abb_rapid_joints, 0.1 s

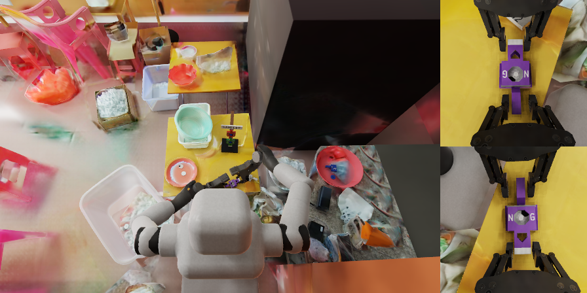R joints 57 23 -98 -47 13 -12 56, 398 -124 26, -19 40 -90, 91 41 -1, 28. L joints -19 24 65 -72 -20 15 -16, 357 -47 15, 29 -66 -69, -91 -41 1, 29. Camera -83 4 1414, 46 -1 -89, -2 -100 0
T_ROB_R: MoveAbsJ [56.9,22.9,-98.0,-46.5,13.0,-12.2,55.8], vmax, fine, tool0;
T_ROB_R: g_MoveTo 27.8;
T_ROB_L: MoveAbsJ [-19.5,23.7,64.6,-72.4,-20.2,14.7,-16.2], vmax, fine, tool0;
T_ROB_L: g_MoveTo 28.7;

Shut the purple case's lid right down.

T_ROB_R: MoveAbsJ [57.1,23.5,-97.6,-48.1,14.1,-12.0,56.4], vmax, fine, tool0;
T_ROB_R: g_MoveTo 26.6;
T_ROB_L: MoveAbsJ [-18.9,25.9,64.2,-74.8,-20.6,15.1,-16.0], vmax, fine, tool0;
T_ROB_L: g_MoveTo 29.8;
